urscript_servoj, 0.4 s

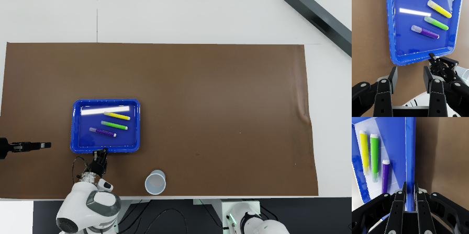R joints 106 59 -54 -80 15 134 156, 364 294 50, 55 0 -83, -83 -1 -55, 16. L joints 16 -16 8 -136 -30 104 36, 403 482 180, 2 -56 -83, 3 -83 56, 44. Camera 442 -23 870, 10 -3 -99, -1 -100 3
servoj([1.8577, 1.0276, -0.9484, -1.3918, 0.2665, 2.3442, 2.7245]) # right
rq_move(208) # right
servoj([0.2710, -0.2744, 0.1470, -2.3678, -0.5192, 1.8124, 0.6339]) # left
rq_move(127) # left

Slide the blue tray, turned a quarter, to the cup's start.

servoj([1.8685, 1.0193, -0.9657, -1.4019, 0.2668, 2.3380, 2.7201]) # right
rq_move(255) # right
rq_move(126) # left
